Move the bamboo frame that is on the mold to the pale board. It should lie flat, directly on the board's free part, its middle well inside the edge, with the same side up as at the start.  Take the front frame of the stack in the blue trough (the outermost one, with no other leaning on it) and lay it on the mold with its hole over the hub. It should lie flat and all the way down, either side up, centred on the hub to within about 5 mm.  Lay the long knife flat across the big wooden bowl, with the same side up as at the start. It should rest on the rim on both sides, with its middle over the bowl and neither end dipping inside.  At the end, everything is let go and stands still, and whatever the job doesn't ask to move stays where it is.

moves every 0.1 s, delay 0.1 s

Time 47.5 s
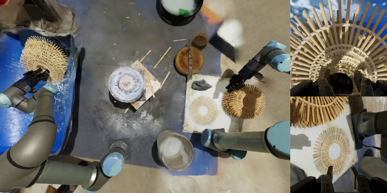C586 R653698274472571435472429435036 L330717310511566574401500515054

L499499501500500500527
L499499500500500500525
L499499500501500500525
L500499500501500500525
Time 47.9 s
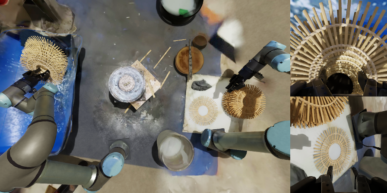C586 R653698274472571435472429435036 L330717311511566574401500515062

L500499500500500500525
L500500499499500500525
L500500500500500500525
L500498501501500500525
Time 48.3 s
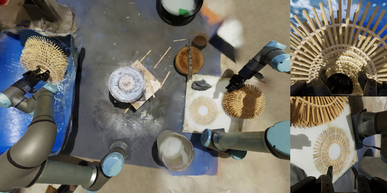C586 R653698274472571435472429435036 L330717310511566574401500515062

L500495498501500500525
L499493494500500500525
L499490492500500500525
L499488492500500500525
